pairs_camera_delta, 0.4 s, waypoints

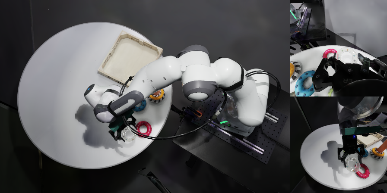R -77 200 1318, 51 68 53, -68 70 -23, 85. Camera 1419, 0 -29 -96

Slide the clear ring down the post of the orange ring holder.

position x=+86 y=-162 z=-73 rotation rx=+0.8 ry=+6.7 rz=+20.0 grip=-16
